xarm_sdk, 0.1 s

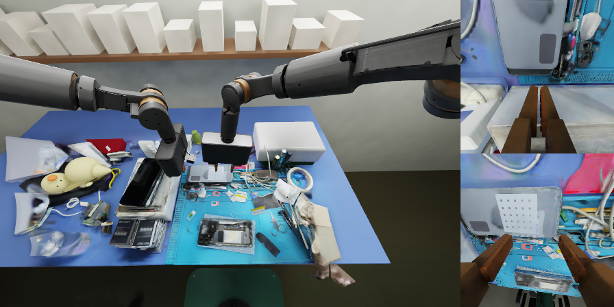R 519 29 73, -4 11 -99, -2 -99 -11, 46. L 523 177 67, -5 1 -100, -100 0 5, 2. Base. Camera 231 -2 539, 61 2 -80, 0 -100 -2
right.set_servo_cartesian([518.9, 29.2, 72.5, -173.6, 2.3, -0.7])
right.set_gripper_position(540)
left.set_servo_cartesian([523.4, 176.7, 66.6, 177.2, 0.3, -89.9])
left.set_gripper_position(24)
base.move(0.0, 0.0, 0.0)

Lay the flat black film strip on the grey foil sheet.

right.set_servo_cartesian([518.9, 29.2, 72.5, -173.6, 2.4, -0.7])
right.set_gripper_position(536)
left.set_servo_cartesian([521.2, 177.2, 71.9, 177.2, 0.4, -89.2])
left.set_gripper_position(21)
